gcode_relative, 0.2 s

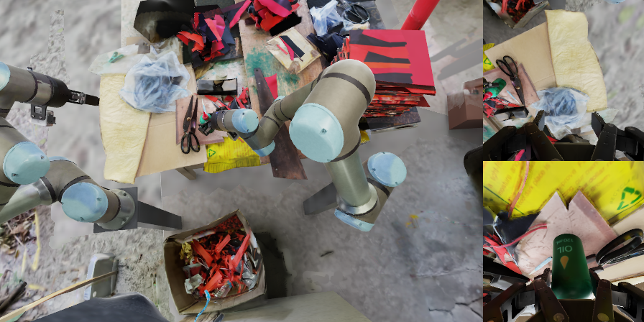R 322 102 30, 41 52 -75, -73 68 8, 59. L 298 432 315, 35 -11 -93, 31 95 0, 71. Camera -164 -9 1043, 28 -2 -96, -11 -99 -1

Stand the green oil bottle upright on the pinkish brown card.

T1 G91 G1 X-0.5 Y-0.9 Z2.7 A0.0 B0.0 C0.0 S80.9
T2 G91 G1 X0.0 Y0.0 Z0.0 A0.0 B0.0 C0.0 S71.9
